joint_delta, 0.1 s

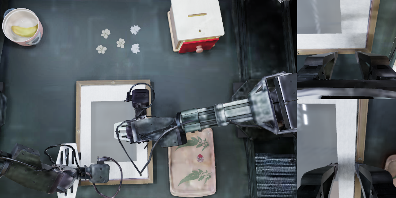R joints 9 18 12 -1 60 99, -70 -65 42, 1 -2 -100, 2 -100 2, 30. L joints -27 14 21 -1 53 -28, -176 137 39, -1 -1 -100, -100 -1 1, 37. Camera -79 -55 810, 14 -4 -99, -1 -100 4

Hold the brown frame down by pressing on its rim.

R500500500500500501513 L502505499497502501499
